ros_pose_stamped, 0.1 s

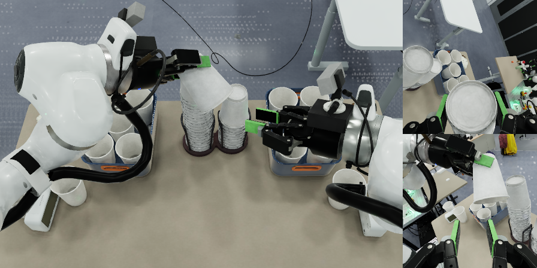R 428 -102 453, 44 86 -26, 79 -51 -33, 44. L 560 14 459, 45 -76 -47, -27 -61 74, 68. Camera 0 -4 1058, 55 1 -83, 0 -100 -2
right_pose: {position: {x: 0.4280, y: -0.1016, z: 0.4525}, orientation: {x: -0.740, y: -0.289, z: -0.457, w: 0.401}}
right_gripper: {position: 0.0442}
left_pose: {position: {x: 0.5595, y: 0.0137, z: 0.4588}, orientation: {x: 0.857, y: -0.017, z: 0.270, w: 0.439}}
left_gripper: {position: 0.0681}

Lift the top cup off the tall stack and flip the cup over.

right_pose: {position: {x: 0.4278, y: -0.1016, z: 0.4523}, orientation: {x: -0.740, y: -0.289, z: -0.457, w: 0.401}}
left_pose: {position: {x: 0.5410, y: 0.0144, z: 0.4471}, orientation: {x: 0.840, y: 0.083, z: 0.201, w: 0.497}}
left_gripper: {position: 0.0685}
